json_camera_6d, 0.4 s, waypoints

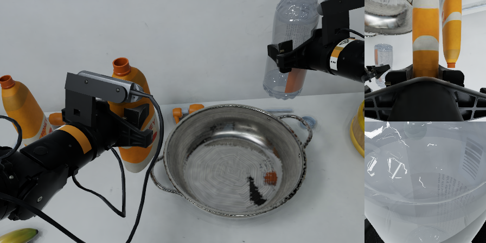R 209 -146 585, -31 -36 88, 94 -28 21, 73. L -82 -23 498, 40 -39 83, -91 -25 32, 37. Camera 548, -7 -70 -71
{"right": {"position": [0.209, -0.146, 0.585], "rotation": [-0.172, -0.891, -0.421, 0.936, -0.281, 0.212], "gripper": 0.073}, "left": {"position": [-0.082, -0.023, 0.498], "rotation": [-0.085, 0.885, 0.458, -0.912, -0.254, 0.322], "gripper": 0.037}}

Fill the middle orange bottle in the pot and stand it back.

{"right": {"position": [0.209, -0.145, 0.586], "rotation": [-0.179, -0.891, -0.417, 0.933, -0.289, 0.216], "gripper": 0.032}, "left": {"position": [-0.198, -0.016, 0.470], "rotation": [0.008, 0.863, 0.506, -0.977, -0.102, 0.189], "gripper": 0.000}}
